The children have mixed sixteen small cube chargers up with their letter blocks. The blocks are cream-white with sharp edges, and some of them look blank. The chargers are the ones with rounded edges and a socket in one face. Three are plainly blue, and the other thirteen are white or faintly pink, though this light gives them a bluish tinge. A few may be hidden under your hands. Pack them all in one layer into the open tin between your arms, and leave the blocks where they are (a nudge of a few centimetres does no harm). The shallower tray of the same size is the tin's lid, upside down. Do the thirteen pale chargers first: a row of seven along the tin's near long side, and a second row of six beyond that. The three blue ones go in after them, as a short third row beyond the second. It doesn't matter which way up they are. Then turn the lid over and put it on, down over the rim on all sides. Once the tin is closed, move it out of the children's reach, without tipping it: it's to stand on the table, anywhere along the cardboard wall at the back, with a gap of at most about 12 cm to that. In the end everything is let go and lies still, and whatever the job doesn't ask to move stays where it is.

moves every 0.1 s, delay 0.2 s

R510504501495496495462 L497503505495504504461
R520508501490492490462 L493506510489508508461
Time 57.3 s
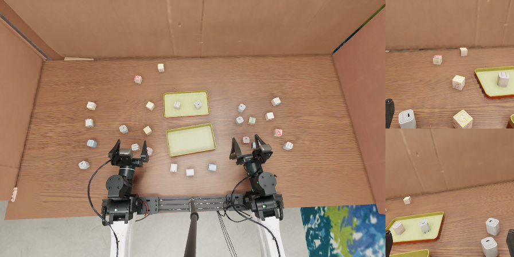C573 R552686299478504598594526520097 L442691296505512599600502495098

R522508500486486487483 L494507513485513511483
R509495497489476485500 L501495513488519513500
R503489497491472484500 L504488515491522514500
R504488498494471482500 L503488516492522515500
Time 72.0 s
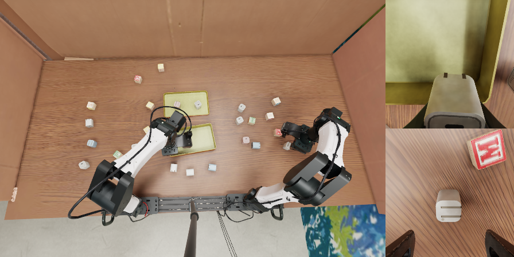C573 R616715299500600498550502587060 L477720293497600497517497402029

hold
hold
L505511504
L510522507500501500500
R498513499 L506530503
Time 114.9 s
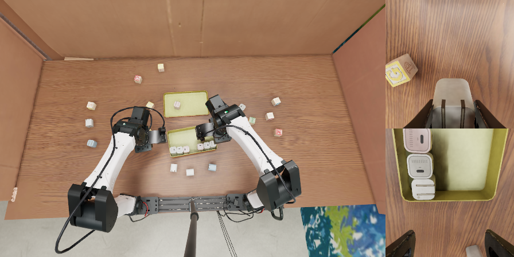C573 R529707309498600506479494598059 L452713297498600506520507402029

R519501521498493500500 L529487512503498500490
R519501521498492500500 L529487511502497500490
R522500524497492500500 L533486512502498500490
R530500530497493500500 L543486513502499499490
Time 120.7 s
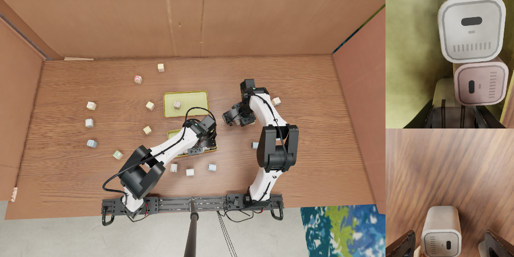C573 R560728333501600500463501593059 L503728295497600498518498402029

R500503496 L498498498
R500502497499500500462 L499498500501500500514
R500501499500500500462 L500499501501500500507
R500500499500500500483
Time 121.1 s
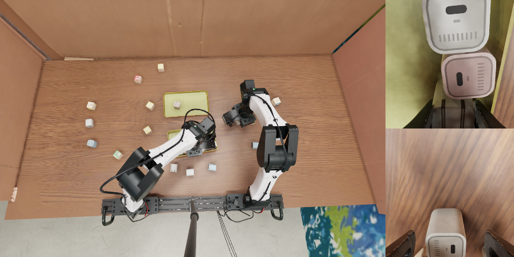C573 R560729332501600499463502593049 L502728293497600497517498402031

R500500499500500500493
R500500500500500500493
R500500499500500500493
hold
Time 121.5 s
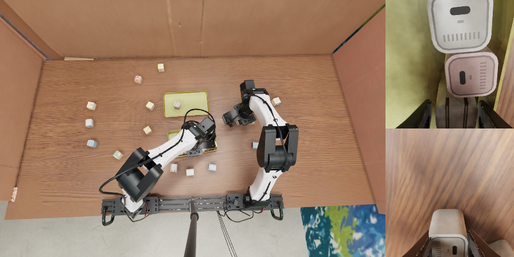C573 R560729331501600498463502593030 L503728293498600498517499402036

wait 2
R500489500502500500490 L500489501502500498500
R500477501505500500490 L501477502504500496500
R500463501508500500490 L501464502506500494500
R500449504512500500490 L500457501507500493500
R500456504511500500490 L498463498504492496500
R500470503507500500490 L496471497501485498500
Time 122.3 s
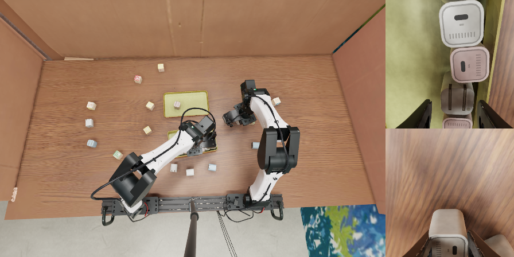C573 R560725331501600501463499593029 L503720294503600504517503402036

R500485501503500500490 L495479495499479500523
R500489500 L495480496499475499523
R500489501 L492482493500474499511
R500489501 L489486491501473499500
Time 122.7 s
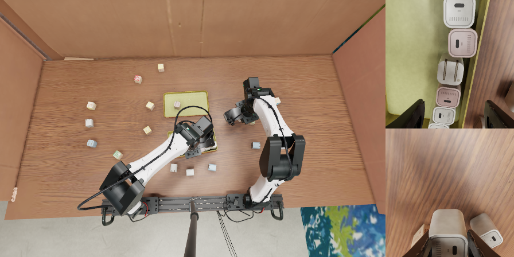C573 R560718332501600508463493593029 L501713291503600504530502405053

R495479499502502500490 L485491486500473500500
R489469498501503500490 L480497482498473501500
R478470497502504500490 L479500481497473502500
R468476499504505501490 L478499481497473502500
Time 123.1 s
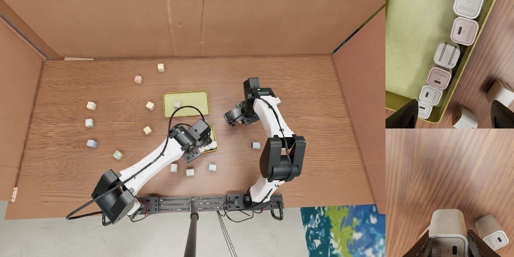C573 R560717329501600504464497593029 L499709288505600505553501415058

R461485493503505501490 L479499481497472502500
R460490489502506501490 L479499481498472502500
R461493485500507501490 L480500481498472502500
R462496481498507500490 L479501481497473502500
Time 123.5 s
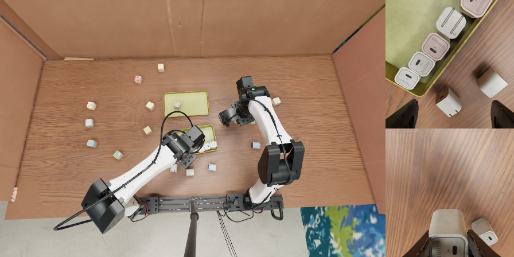C573 R552710327502600505466495594029 L493708281504600503574499432058

R462498481498507500490 L480502484497473503500
R462498481498507500490 L481504486497473503500
R463497480498508500490 L483507489497473502500
R463497480498508500490 L482510491497472502500
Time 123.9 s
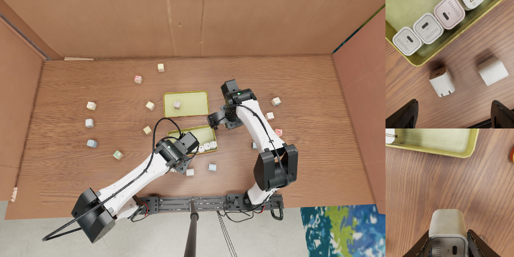C573 R540709322501600504469497595029 L487708276502600502589499454058

R463497481499508501490 L484514495497472502500
R465496483499508501490 L486516499497474502500
R474496487500507501490 L490513503497479501500
R478499490500506501490 L493508503498487501500
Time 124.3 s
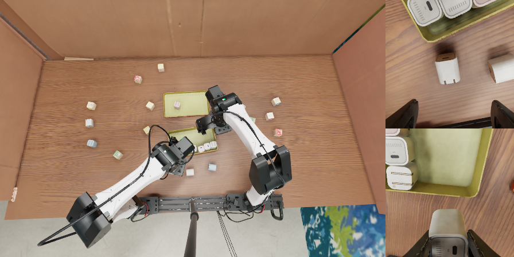C573 R528709316502600501473499596029 L482711273500600499597500477058

R480502493500506501490 L496504502499493501500
R481503493500505501490 L497503501499496501500
R483505494499504500490 L497503502499497501500
R488507496499504500490 L497502502
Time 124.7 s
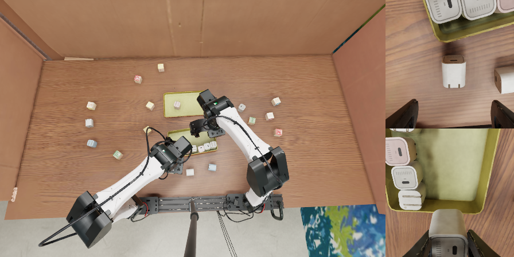C573 R523709312503600500478500597029 L481713273500600499599500489058

R492510498499503500490 L497502502
R495513499498503500490 L498502501
R496516499498502500490 L498502501
R497517499497502500490 L499502500
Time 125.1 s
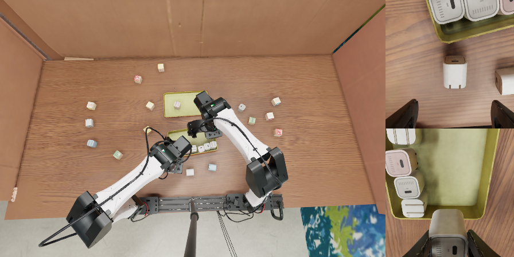C573 R521709311502600501481500598029 L481713274500600499600500491058

R498516498497501500490 L499502500
R497514498497501500490 L500502500
R496512498497501500490
R496511498497501500490
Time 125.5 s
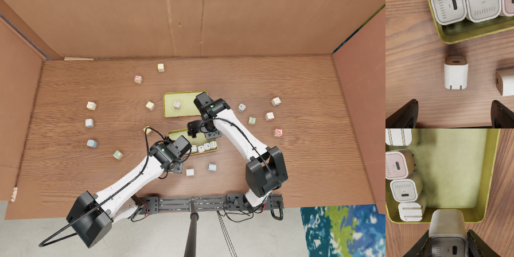C573 R521711311502600501482499598029 L480714274500600498600500492058

R496511498
R496511498
R496508498
R497505498
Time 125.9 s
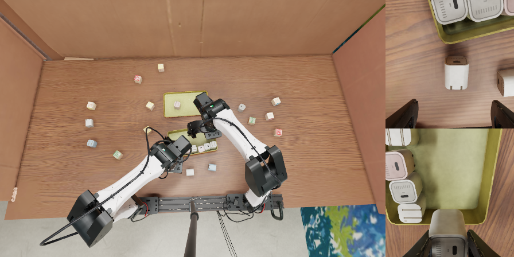C573 R521712312503600500482500598029 L480714274499600498600500492058

R497502499
R498501499
hold
hold
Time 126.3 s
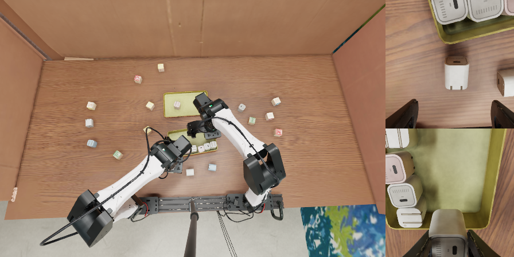C573 R521714311503600499484502599029 L480714274499600498600501492058

hold
hold
R501512499
R503523499500501500490
R504526497 L503514496
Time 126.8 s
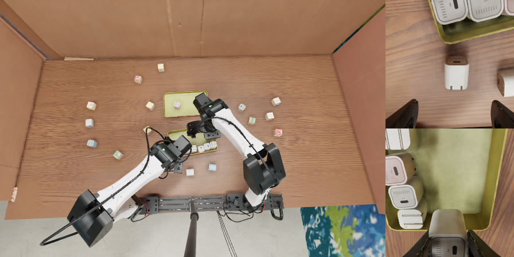C573 R520714311502600499484502599029 L480714274499600498600501492058

R504523497 L506528493
R502516498 L504534488
R501512499 L500535487497500502500
R501510499 L500534491
